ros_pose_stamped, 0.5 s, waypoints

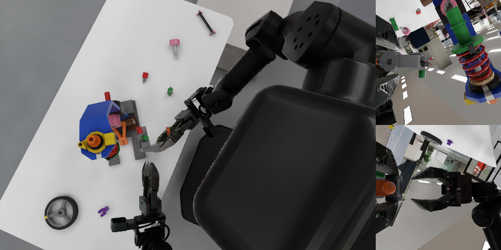R 277 -8 161, 35 92 18, -49 1 87, 42. L 282 54 167, 35 -91 21, -51 0 86, 42. Camera 161 16 958, 7 -16 -98, -93 -38 0
right_pose: {position: {x: 0.2772, y: -0.0083, z: 0.1615}, orientation: {x: -0.039, y: 0.637, z: 0.702, w: 0.315}}
right_gripper: {position: 0.0419}
left_pose: {position: {x: 0.2821, y: 0.0539, z: 0.1667}, orientation: {x: 0.628, y: -0.038, z: 0.324, w: 0.707}}
left_gripper: {position: 0.0421}

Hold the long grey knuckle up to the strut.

right_pose: {position: {x: 0.2772, y: -0.0085, z: 0.1613}, orientation: {x: -0.039, y: 0.637, z: 0.702, w: 0.315}}
right_gripper: {position: 0.0000}
left_pose: {position: {x: 0.3028, y: 0.0112, z: 0.1754}, orientation: {x: 0.627, y: -0.042, z: 0.311, w: 0.713}}
left_gripper: {position: 0.0435}
